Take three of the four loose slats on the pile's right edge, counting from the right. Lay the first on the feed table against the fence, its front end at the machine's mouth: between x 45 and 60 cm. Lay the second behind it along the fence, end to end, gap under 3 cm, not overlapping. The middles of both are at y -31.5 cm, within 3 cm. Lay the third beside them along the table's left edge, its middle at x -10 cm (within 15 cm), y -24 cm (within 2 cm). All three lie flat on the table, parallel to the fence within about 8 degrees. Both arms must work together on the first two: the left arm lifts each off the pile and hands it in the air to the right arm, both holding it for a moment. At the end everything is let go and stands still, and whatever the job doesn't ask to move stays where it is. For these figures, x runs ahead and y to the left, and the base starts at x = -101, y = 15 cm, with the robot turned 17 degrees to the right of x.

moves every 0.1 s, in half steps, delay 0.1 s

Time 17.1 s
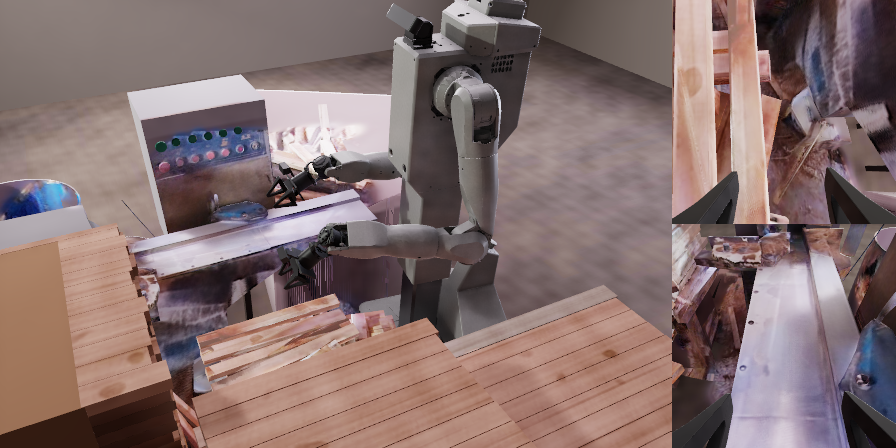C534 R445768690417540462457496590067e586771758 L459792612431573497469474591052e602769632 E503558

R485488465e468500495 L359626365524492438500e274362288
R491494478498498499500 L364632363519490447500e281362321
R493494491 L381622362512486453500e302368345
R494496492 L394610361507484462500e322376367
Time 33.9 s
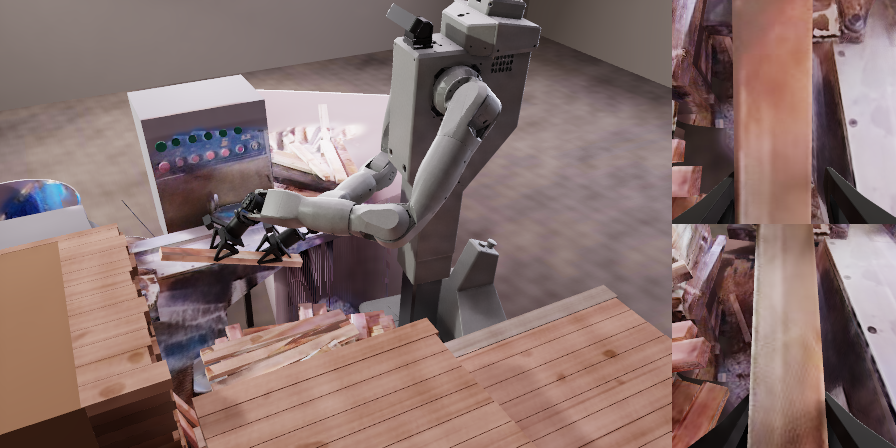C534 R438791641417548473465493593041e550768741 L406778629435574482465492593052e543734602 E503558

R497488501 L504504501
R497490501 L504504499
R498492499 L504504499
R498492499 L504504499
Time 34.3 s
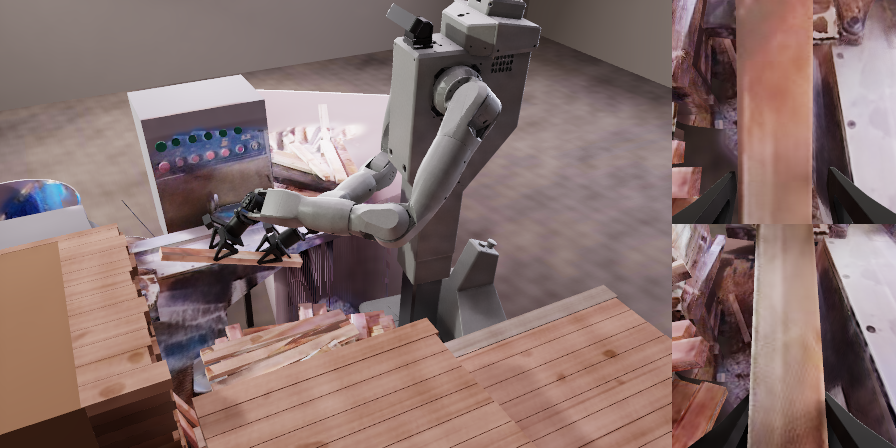C534 R437791641416548473465493594041e550768741 L405778629435574482465492593055e543734602 E503558

R498490499 L503506499
R498492499 L504482499
R498492499 L507458498
R498492499 L522450480503500497500
R498492499 L533454455506500496500
R494488511500500494490 L557486412509496493500
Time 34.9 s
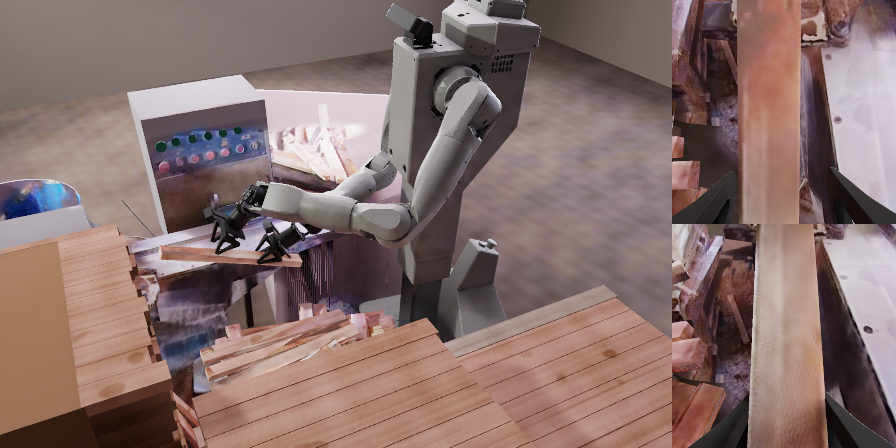C534 R437791642416547473466492594041e550768742 L408771630435575485466489593055e545733599 E503558

R489484524500500489490 L574518388511496487500
R480476544498498482490 L590546377514496484500
R473474558497496478490 L595550377514496484500e590494437
R457478578500496477490e462494546 L595548381514496484500e589488440
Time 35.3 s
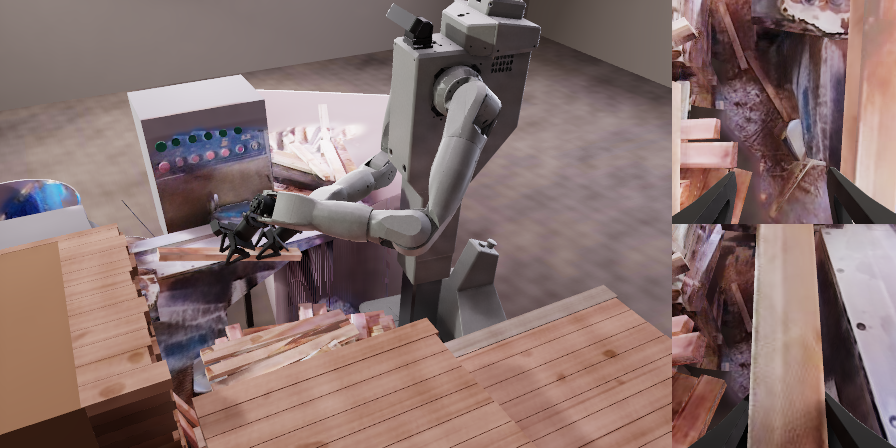C534 R436789646422555471463497593041e548768743 L420771611440580491463482591055e556730587 E503558

R445478589502498477490e448490550 L591542386516496485500
R430480590504498482490 L584556390516496485500
R420478588507500487490 L578572394515496486500
R426484578506500489490 L561606418508496488500
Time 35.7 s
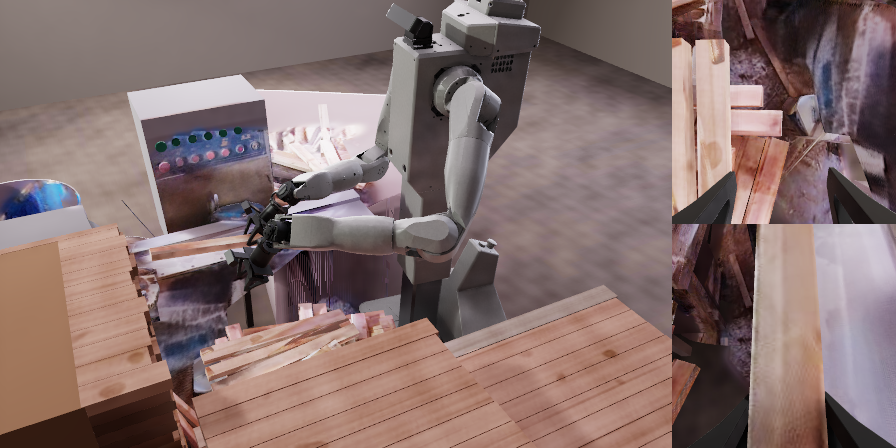C534 R425787663432567471462501592041e540767751 L434779591446584501460474588055e570728578 E503558

R430492573504498489490 L548630447501498492500
R435502558503498491490e432470548 L530632477
R436510549503500492490e430466547 L517620500
R438514544 L506590508
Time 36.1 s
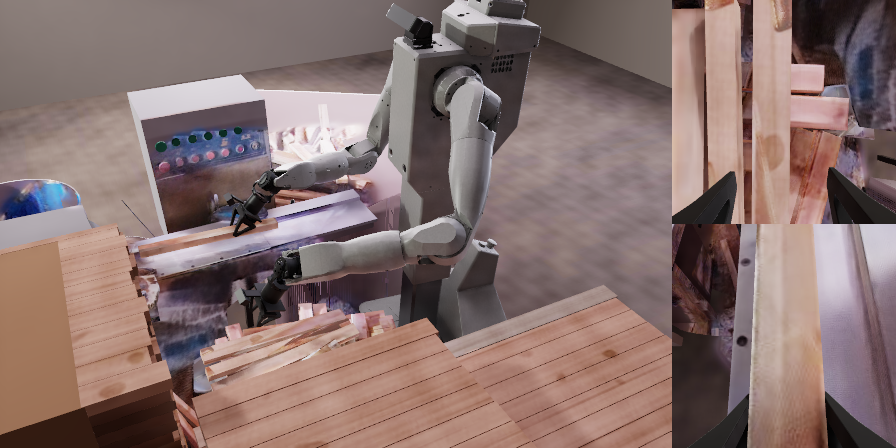C534 R413788674438573471460502591041e529763758 L443802578450587501458475587055e575730577 E503558

R442516537 L502568505
R463516514 L502546501
R478512501e465478520 L503532499
R488502498e474482518 L503516499
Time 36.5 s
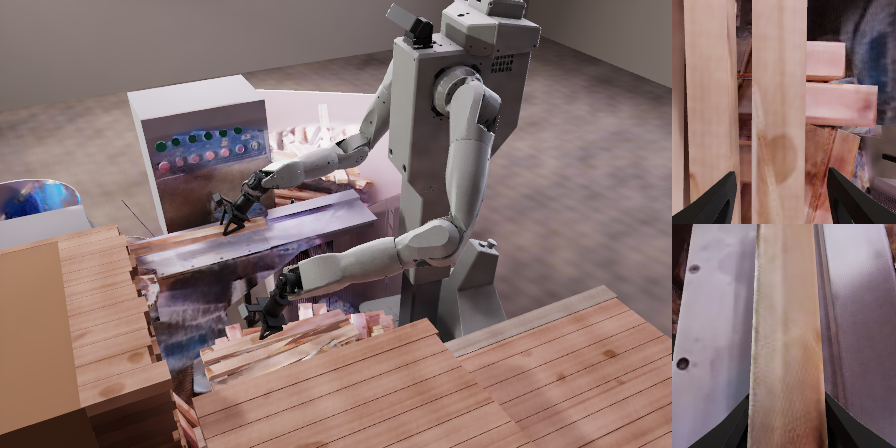C534 R404792680438574474461500592041e521760762 L443814580450587502458474587055e574734581 E503558

R490492505 L501506503
R483488517 L501502503
R492492510 L501502503
R497496503 L503504503
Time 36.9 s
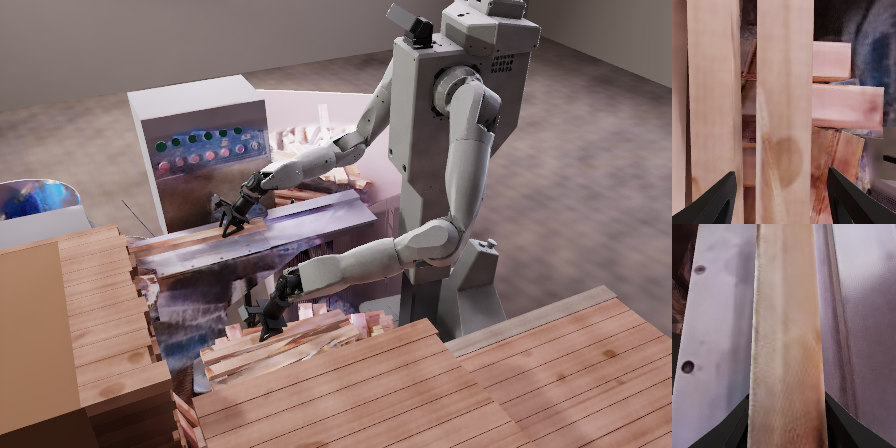C534 R403793679438574473460501592041e519758764 L443815579450587502458474587055e573734582 E503558

R497496503 L503504503
R497496503 L501502503
R497494501
R497496501
R497496501
R497494501
R497494501
R497494501
R497494501
R497494501
R471506492 L499498502
R445516482501502498490 L499500502
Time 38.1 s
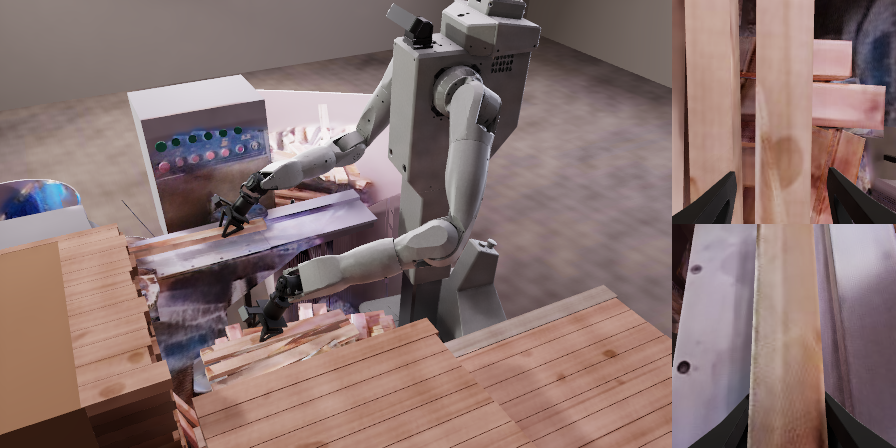C534 R402793679438574473461501592040e518758764 L443815579450587502458474587055e573734582 E503558

R450510486
R449502477 L497502501
R441504468e447458464 L497502501
R457508478e454462473
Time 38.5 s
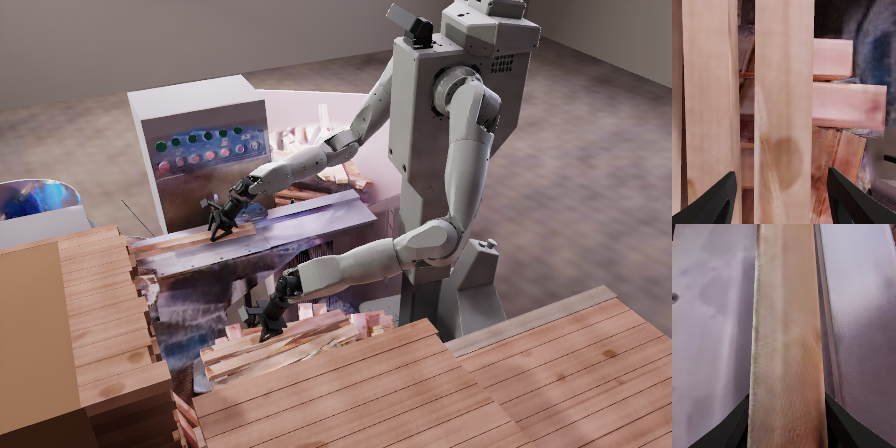C534 R392797677438574474462500592040e511753758 L443816580450587502458474587055e573735582 E503558

R457498485500502500490 L497500503
R454494481 L498500499500502500500e494488494
R457500478 L498500499e494486494
R477494481 L497492497
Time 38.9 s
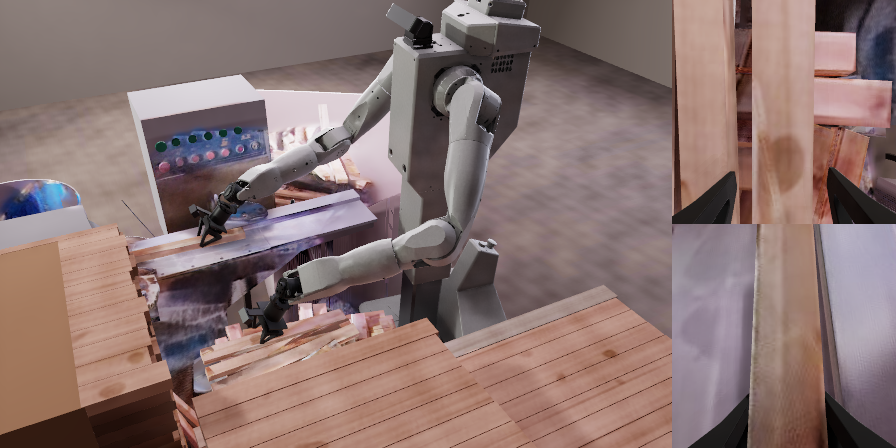C534 R383799674438575475463500593041e503747752 L443819581451587502459475587055e572735583 E503558

R481492483 L493488491
R481496487 L495490490
R479500488 L496492492
R483496490 L497494497
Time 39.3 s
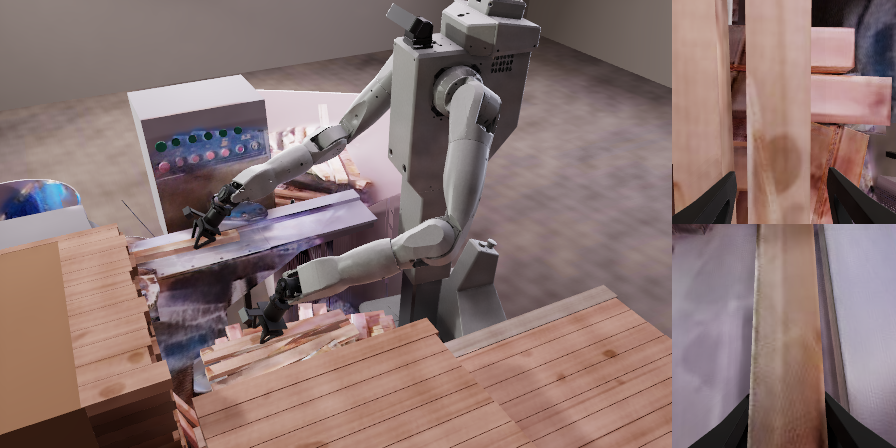C534 R379800671438575475463500593041e500744748 L443819581451587502459475588055e571734582 E503558

R485494488 L498494495
R490496488e483478490 L498494495
R491502488501500498490e483478488 L498494495
R487502493 L497496497
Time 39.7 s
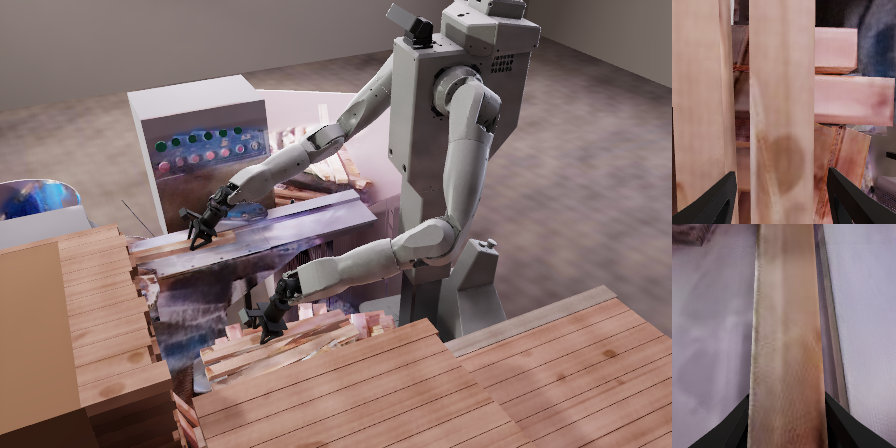C534 R377800670438574475462500593040e498741745 L443819581451587502459475587055e571734582 E503558

R488500498 L496496499
R497500497 L496494499
R501500496 L494492498e494488494
R504500495 L496492499e494488494
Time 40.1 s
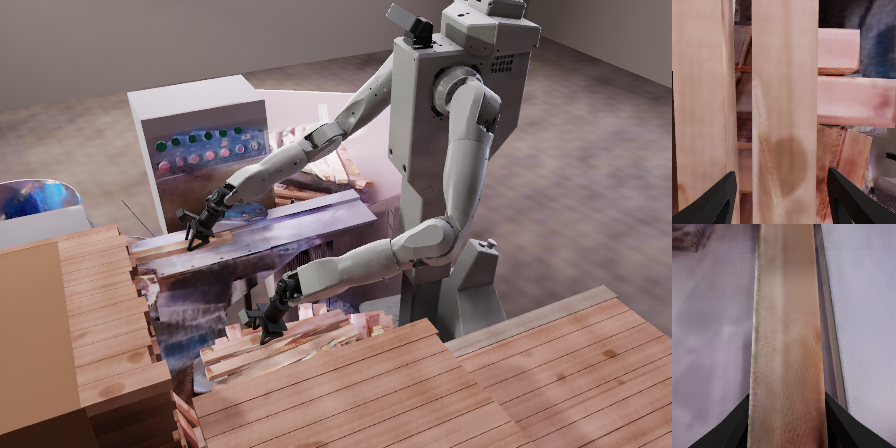C534 R374800670438575475463500593040e496739743 L443820581451587502458475587055e571734582 E503558

R504500495 L495490496
R503500497 L498490493
R503500497 L499492496
R503500497 L500492494
R503500497 L500492494
R503500497 L500492494
L501492492
L501494492
L501494492
L500494494
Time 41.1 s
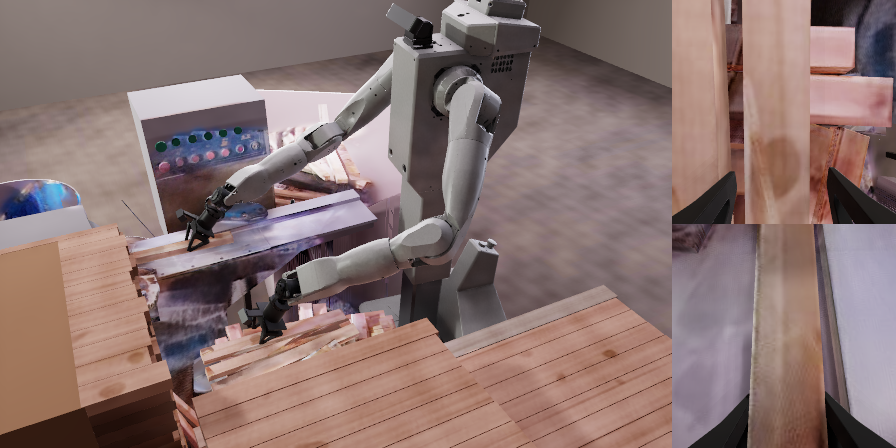C534 R374800669438575475463500593040e496738743 L442820582451587503459474588055e570733582 E503558

L499494496
L499494496
L499494496
L499494496
L501496498
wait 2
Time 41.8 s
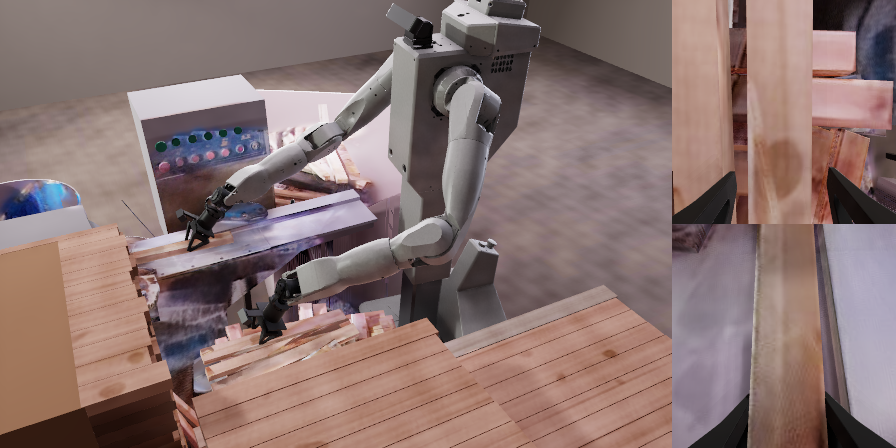C534 R374800669438575475463500593040e496738743 L442819581451587502459474587055e570733582 E503558

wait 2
R503498499500500500515
R500498500500500500515 L502500501499500502500
R500494500513498505514 L501504503
R498490506528498512500 L499508502
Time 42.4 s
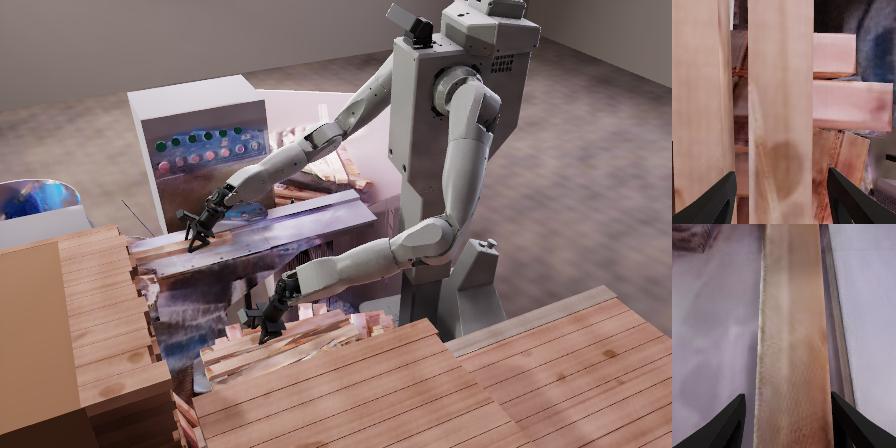C534 R375800668438575475462500593052e496738742 L442819581450587502459474587055e570733582 E503558

R496484505533498514500 L501512504
R497484503531498513500 L501512504
R494484504531498513500 L496512511
R494484504531498515500 L494512517
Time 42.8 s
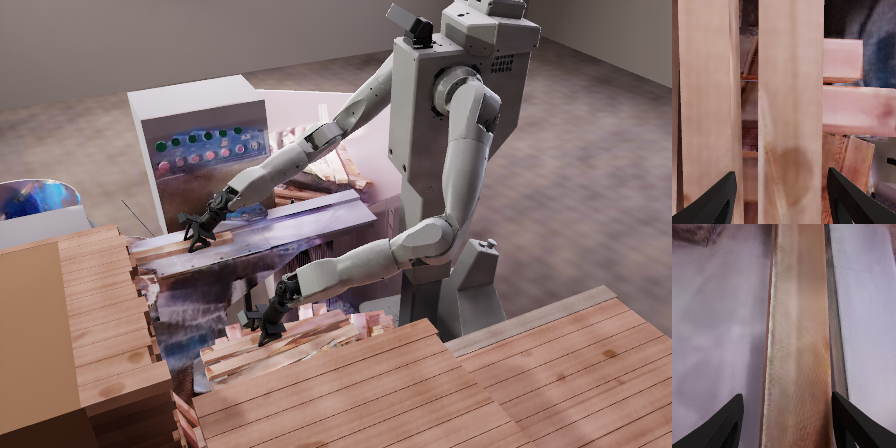C534 R375798667432573488460478589054e495737740 L442820579449586501458474587055e570733582 E503558

R495488509528498512500 L495512520
R496490511524500511500 L496512518
R489494524515502505500 L495510513
R487496529508502503500 L496508511
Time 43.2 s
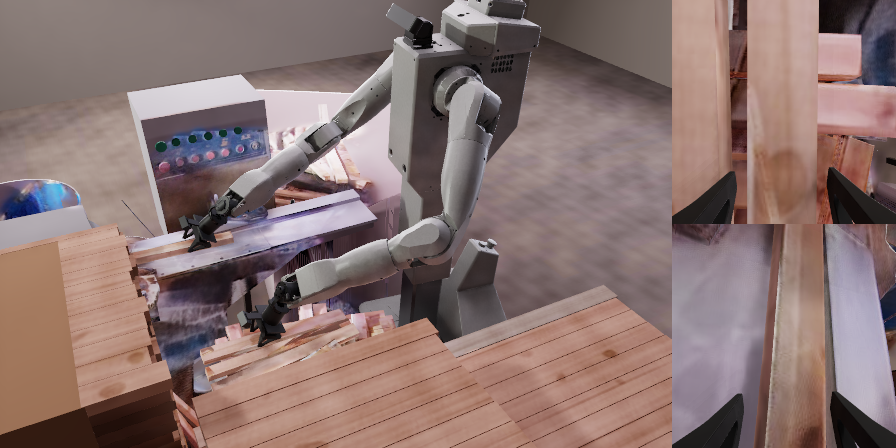C534 R375796667427568498461461583054e495736737 L441822581450586501458474587055e569734584 E503558

R486498533 L495506513
R488498528 L498504512
R490500528 L498504512
R491498524 L498504512
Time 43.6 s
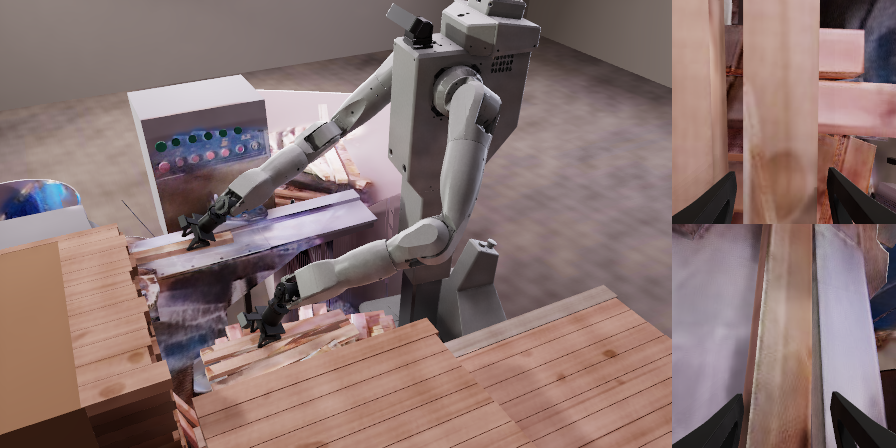C534 R373796669427568499461459583054e494735738 L441823581450586502458474587055e569735584 E503558

R490498528 L498506512
R485500535 L497506514
R487500536 L498504512
R490498528 L499502510
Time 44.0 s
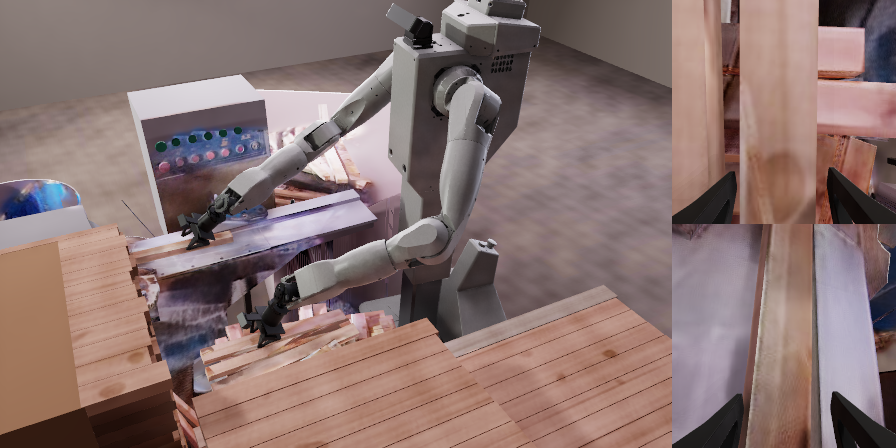C534 R373796670427569497460460583054e494735739 L441824582450586501458474587055e568735585 E503558

R491498524 L497502508
R493498521e493492513 L499502508
R493498521 L499500508
R492498523 L498498506
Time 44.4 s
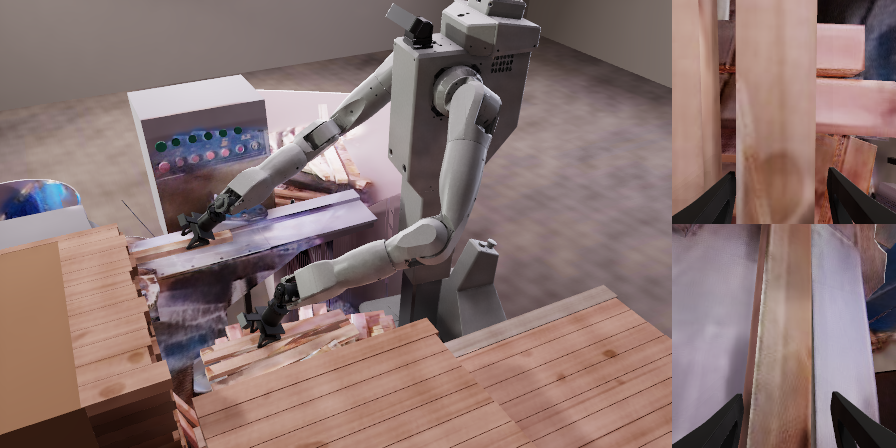C534 R373796671427568498460459582054e493735740 L441825582450587502458474587055e568735585 E503558

R493496521 L499498504
R493498519 L500498506
R493498519 L500498506
R493498519 L501500504
R493496519 L499498504
R493496519 L499498504
R494496517 L499498504
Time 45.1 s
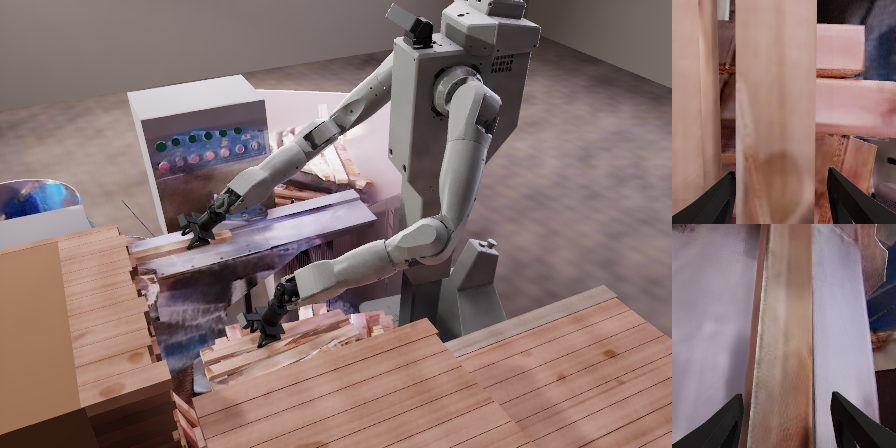C534 R373796671427569498460459582054e493735740 L441825582450586502458474587055e568735585 E503558

R494498517 L501498504
R495498515 L500498506
R495498513 L501498504
R496498511 L499498504
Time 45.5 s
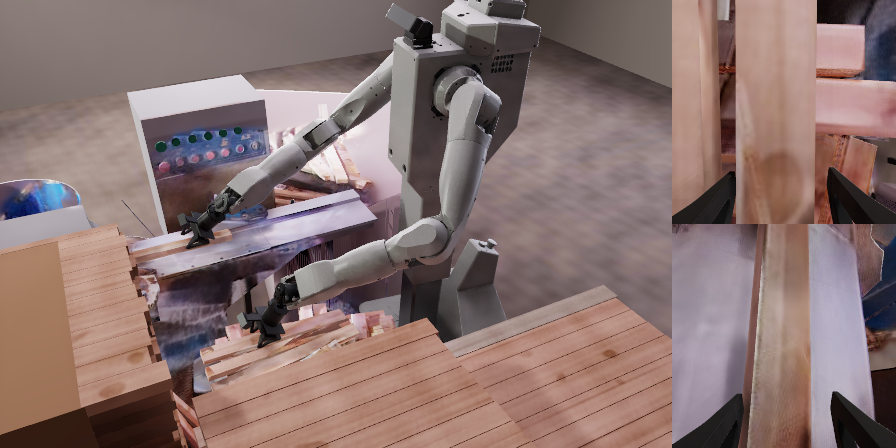C534 R372796672427568499460459582054e493735741 L441825582450586502458474587055e568735585 E503558

R496498511
R496498511
R497498508 L499498504
L501500504
R499498504 L501498504
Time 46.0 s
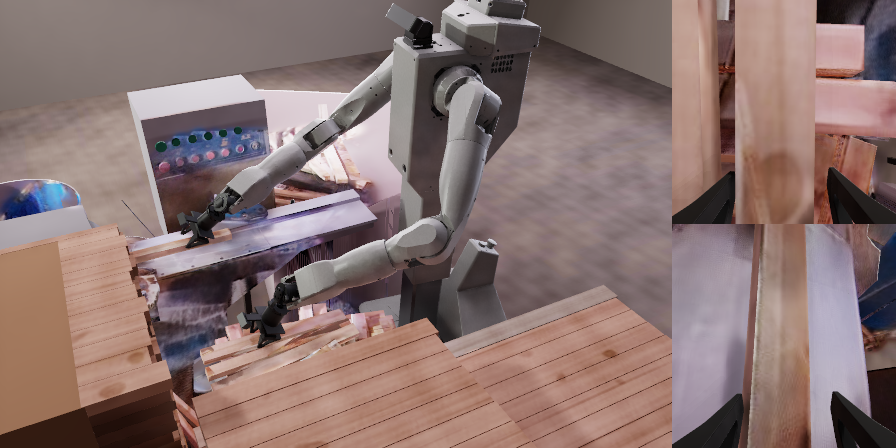C534 R372796673427568499461459582054e493735741 L440825582450586502458474587055e568735585 E503558

R499498504 L501498504
hold
hold
R506482500500500500514 L500498500500500500460
R513466498500500500514 L500498500500500500460
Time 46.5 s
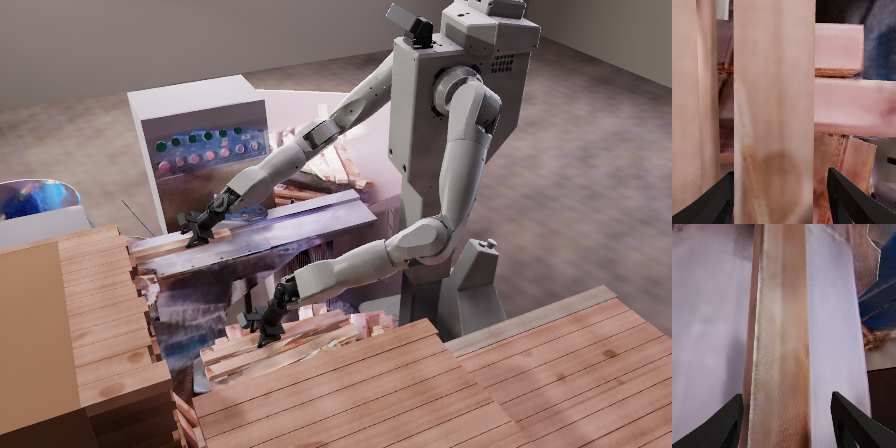C534 R372796673427568500461458582057e493735742 L441825582450587501458474587049e568735585 E503558

R531442492498500499508 L499496504502500501460
R547434483 L499496502500500500460
R569442480488496504500 L499496502500500500460
R586456484479494505500 L499496502
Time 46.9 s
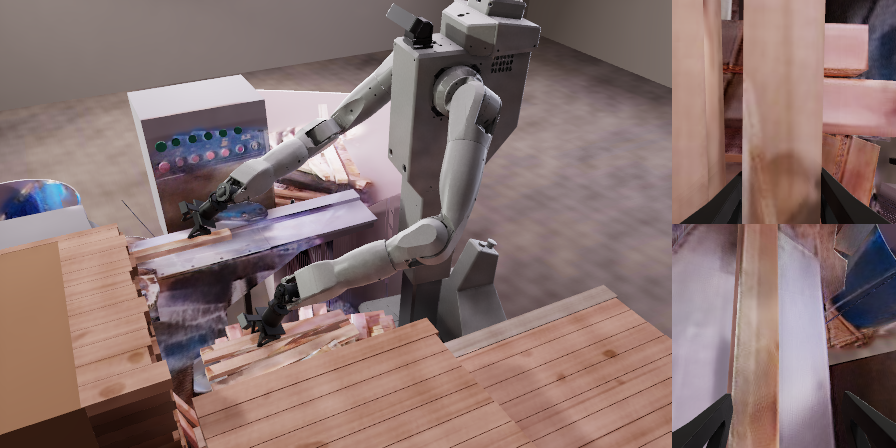C534 R376783674425566502464457583067e494738749 L441825582450587501458475587042e568735585 E503558

R612472496475494506500e560560592 L503476499
R625474502472494507500e570560595 L506452496
R628468506471494509500 L502426501
R628460504469496508500 L498406487
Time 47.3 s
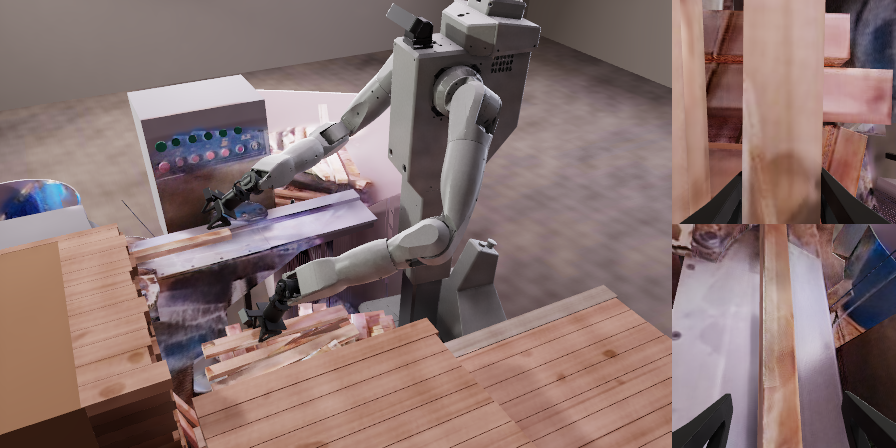C534 R394776675421561491465469588067e505749764 L442822585451587502459474588042e570735584 E503558

R635460498469494508500 L479388505
R640462495467494509500 L464380534
R643476481469494508500e612552538 L441378564
R642490473472494507500e620552516 L426380586502504507490
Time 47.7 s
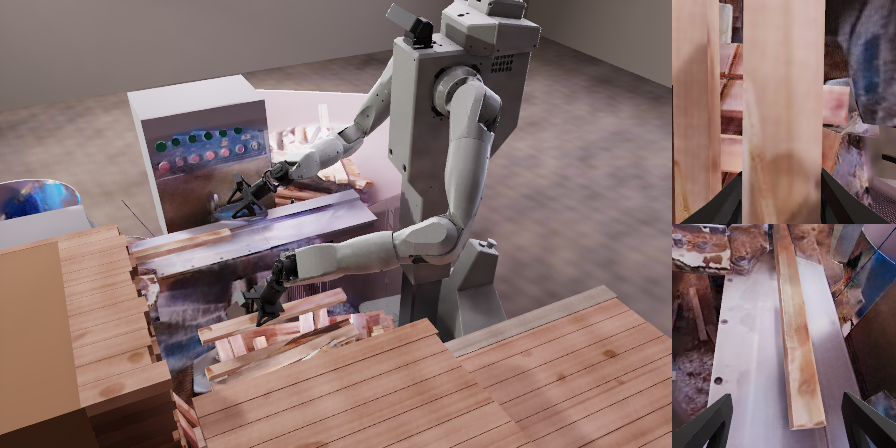C534 R413768677417552480466482592067e518757776 L441807585452588499456477587042e572731580 E503558

R637510452482496504500e617550483 L414400603489506513490
R642524426487494500500e613546458 L407418615481506518490
R630542405491494497500 L407434617480506520490
R607546403493496495500 L412448621483506517490e427522573
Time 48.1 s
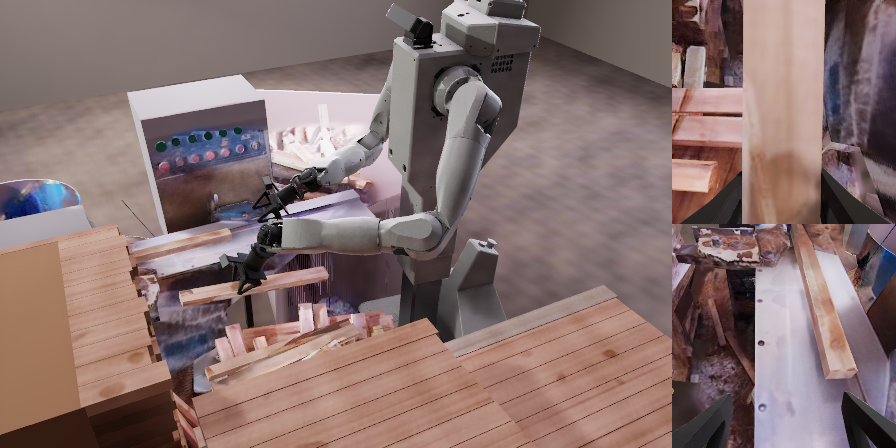C534 R438771671415547475466489593067e539766775 L425788604445583492460482590042e560732586 E503558

R568538406e572520413 L419450600484504515490e434518572
R535528410e566514400 L426452588486502514490
R516526410e549508399 L444462567490502511490
R515524401493496495500 L455464548490502509490
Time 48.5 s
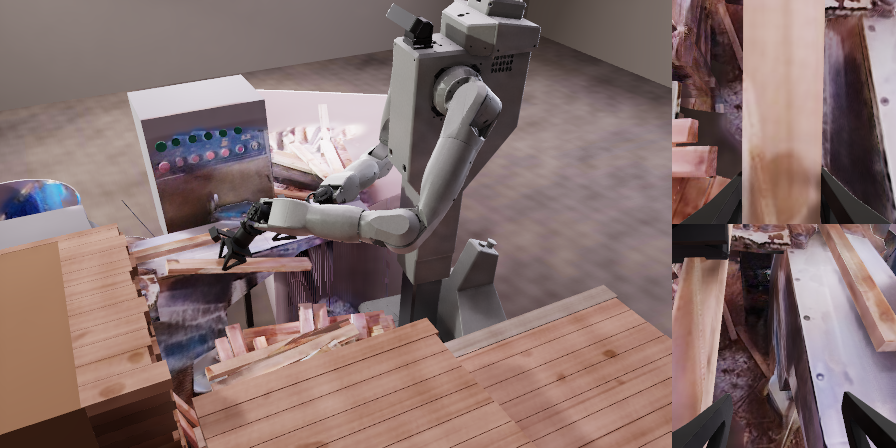C534 R448779657415546475467489594067e550770762 L412783624438577486465489593042e549735598 E503558

R501506426494496498500 L468470523494500506490
R493498453e510494448 L477474511496498505490
R489488477e514496467 L485480499
R501490485 L491484495
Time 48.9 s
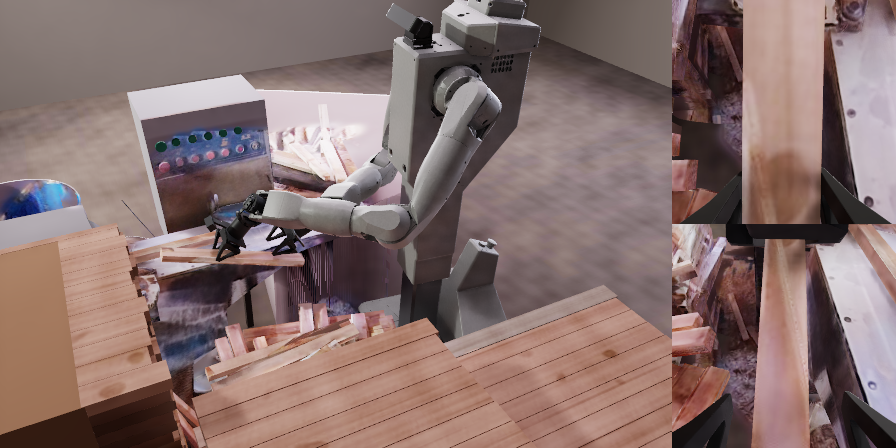C534 R447783647415546474466490594067e553770751 L407780630436575483465491593042e544735603 E503558

R519492477495496496500 L493486495
R512492483497496497500 L494484498
R507490486 L494484498
R507490488 L492484497
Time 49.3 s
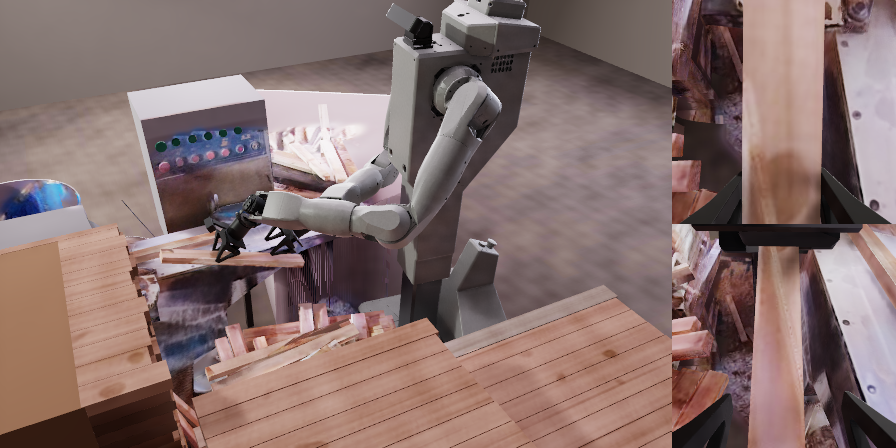C534 R447783646415547474466490594067e554770749 L407781629436575482465492593042e544735603 E503558

R508490488 L492484497
R507490488 L492484497
R507490488 L494484498
R507490488 L494484498
R507490488 L494484498
R507490488 L494486498
R506490489 L494486498
R505492493 L496488499
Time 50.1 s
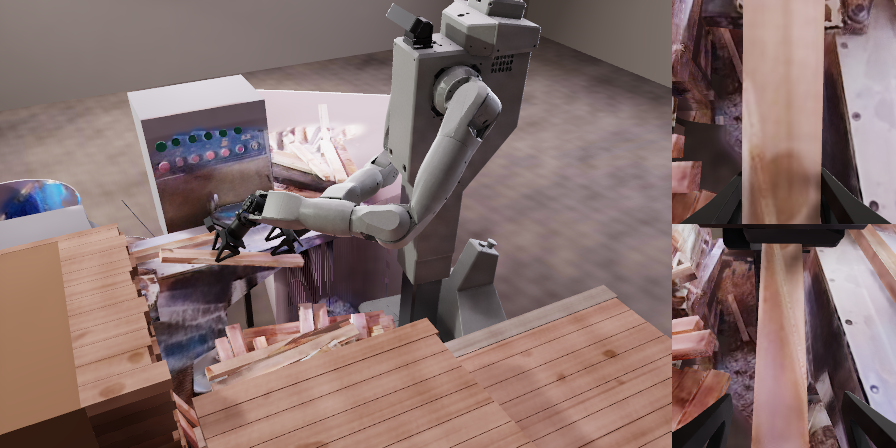C534 R448783645416547474466491593067e554770748 L407780629436575482465492593042e544735603 E503558

R503494497 L496490499
R503494497 L496490499
R501494496 L496490499
R501494498 L496490499
R501496498 L496490499
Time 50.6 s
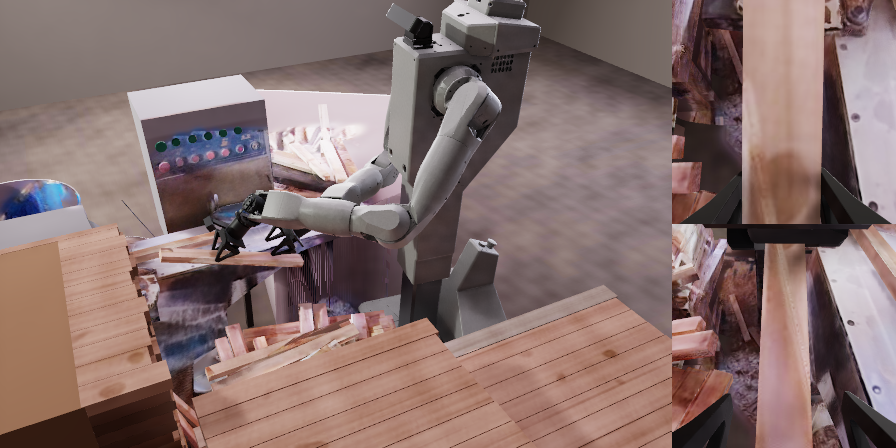C534 R448782645416547473465491593067e554770748 L407780629436575482465492593042e544735603 E503558

L498492499
R501496498 L498492499
L500494500
L500496500
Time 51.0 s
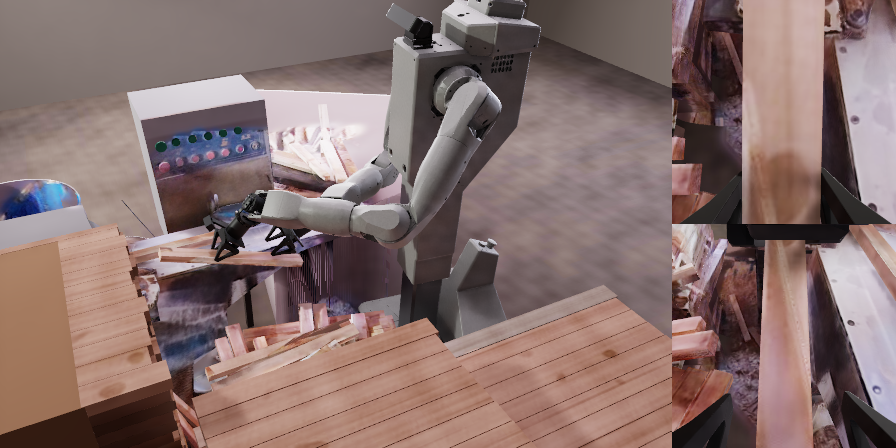C534 R448782644416547473465491593067e554770748 L406779629436574482465492593042e544735603 E503558

L500496500
L500496500
hold
hold
L500496500
L500496500
L500496500
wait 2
R481510495
R464520489
R465520490
R466510494e490492480
R475508493e497492480
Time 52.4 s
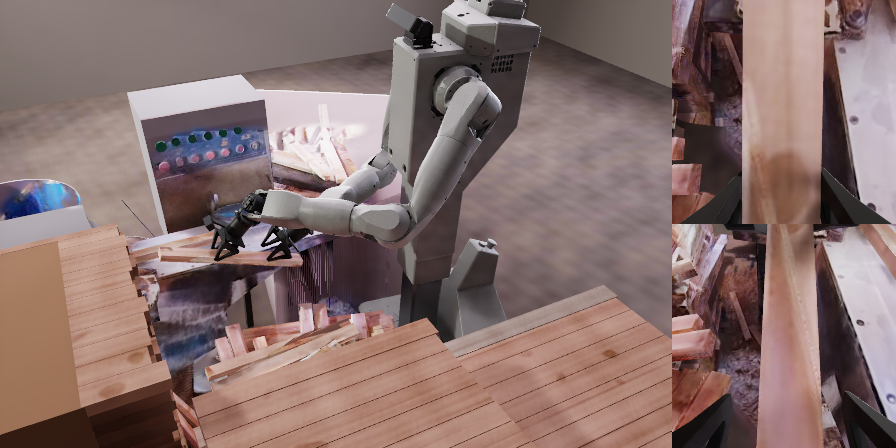C534 R443786643417548473465492593067e551769746 L406779629435574482465492593042e544735603 E503558

R479512493
R488510493
R485506499
R486504497
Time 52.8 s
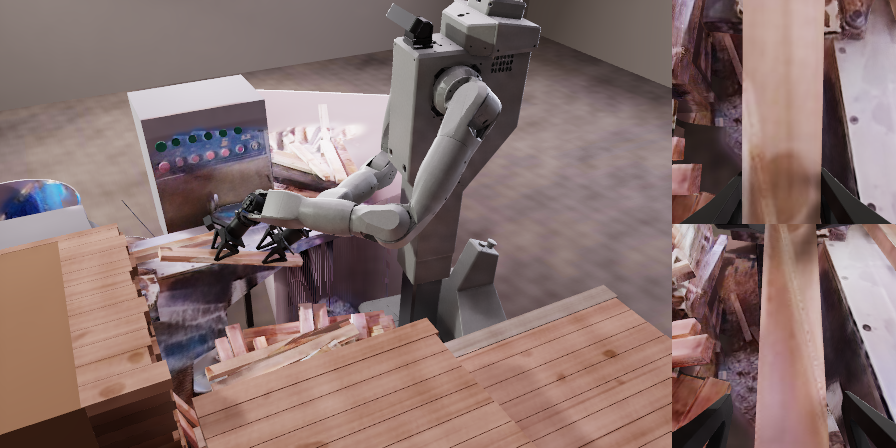C534 R440789641417548472465492593067e550769743 L406779629435574482465492593042e544735603 E503558

R486506497
R486506497
R485506499
R487504500
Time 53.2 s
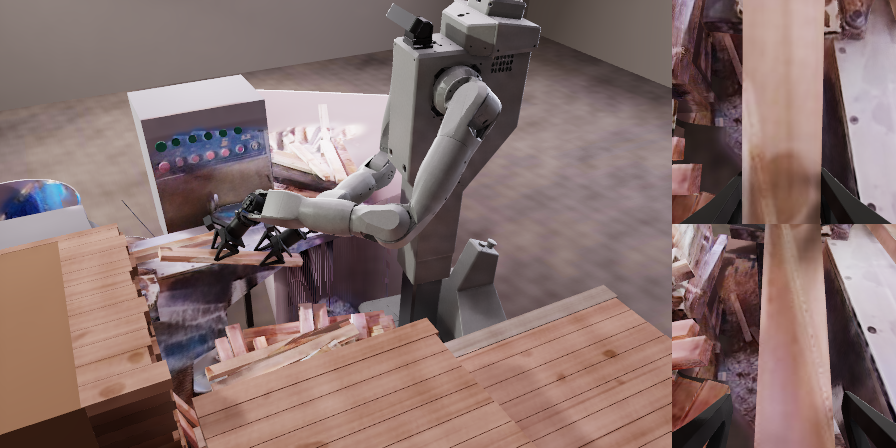C534 R438791641417548472465492593067e549768742 L406779629436574482465492593042e544735603 E503558

R493500502
R496498501
R497498501
R497496501
hold
R497498501
R497498501
R497496501
R497496501
hold
R497498501
hold
R497496501
R497496501
R497496501500500500460
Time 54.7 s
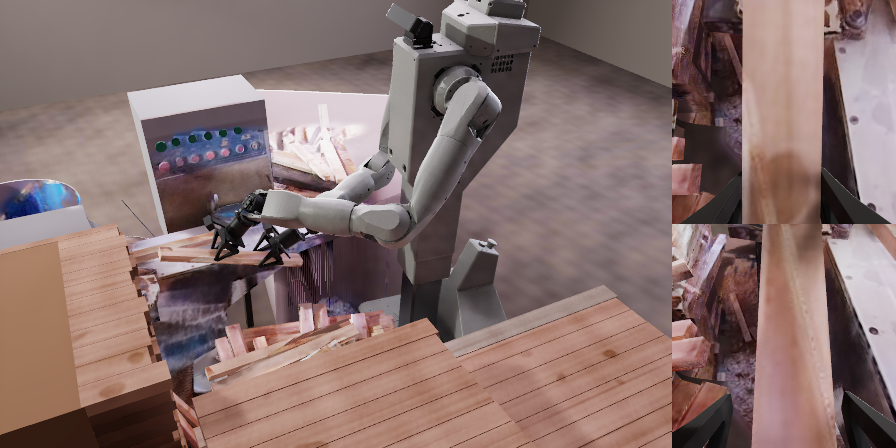C534 R437791640417548473465492593067e548768742 L406779629436574482465492593042e544735603 E503558

R497496501500500500460
R497496501500500500460
R500496500500500500460
R500496500500500500460 L499498502
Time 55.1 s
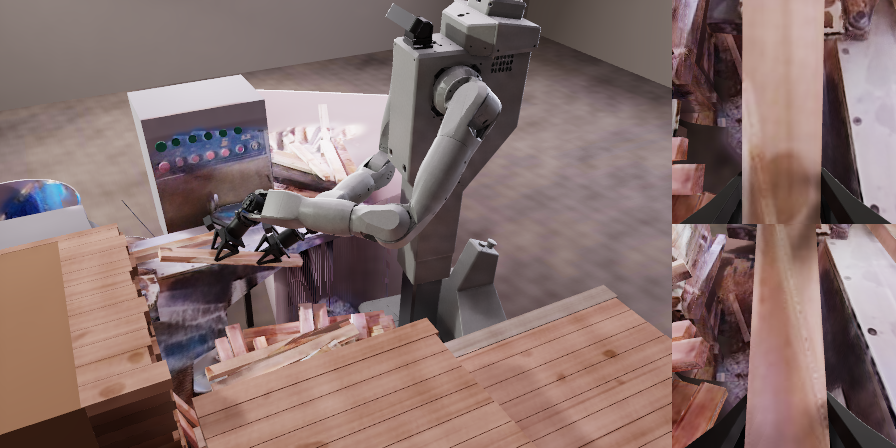C534 R437791641417548473465492593042e548768742 L406779628436574481464493593042e544735603 E503558

R500498500500500500460 L499496502
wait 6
R500496500
R501496498
hold
hold
R501496498
R501496498
R501496498
L500498500500500500514
hold
hold
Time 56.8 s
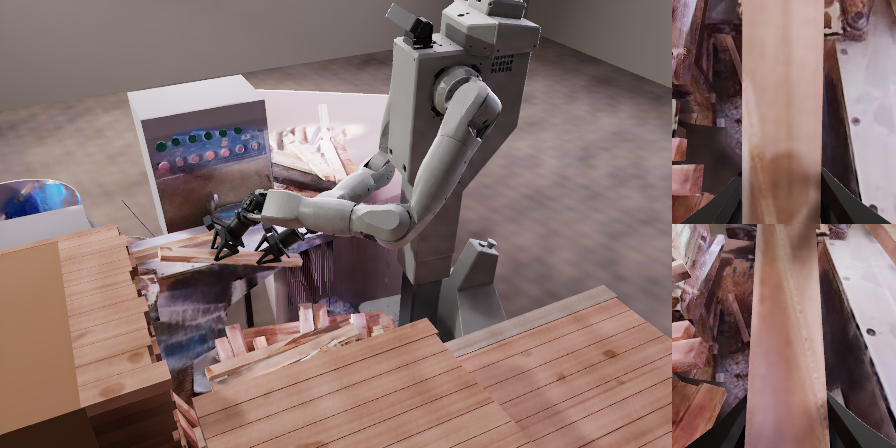C534 R437792641417548473465492593042e548768742 L406779629435574482465492593047e544735603 E503558

R497494501 L501500496498500499492
R496488501 L503504497499500497490
R497488501 L505506498499500497494
R499490497 L504504499
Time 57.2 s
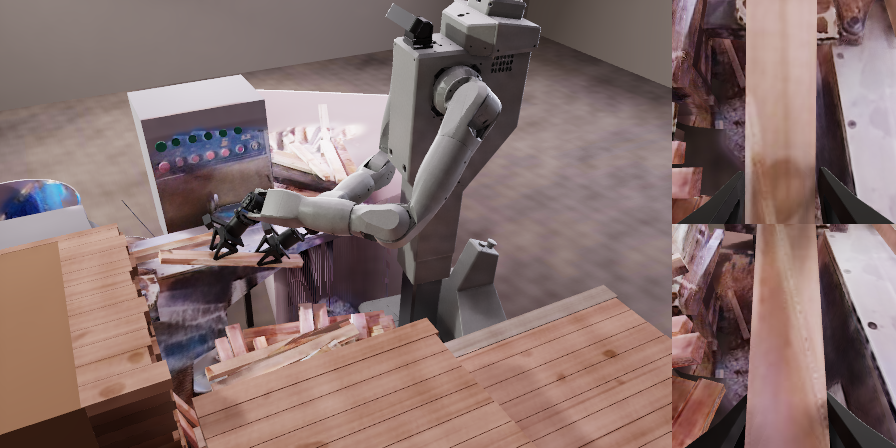C534 R437793641417549473465492593042e548768742 L406778629435574482465492593044e543734602 E503558

R499490497 L504504499
R499490497 L504504499
R499490497 L504504499
R499490497 L503502499
R499490497 L506482500
R498492499 L510460497
R500494500 L522452480503500499500
L534454453504498501500
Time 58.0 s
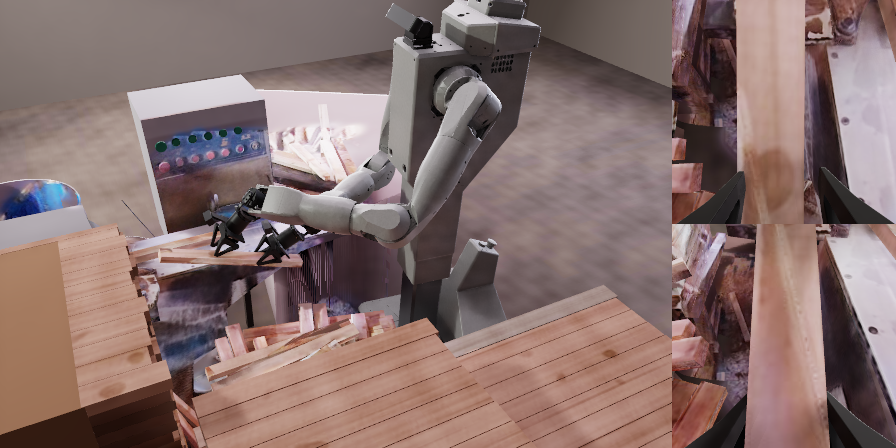C534 R437792641417548472465492593042e548768742 L407773630435574484466491594044e545734601 E503558

R505492527501500492490 L558488408503494499500
R512484551499500485490 L577522381503492497500e589508441
R529474587497500478490 L593550372506490494500e604512440
R540476614499500472490 L601562379507492492500
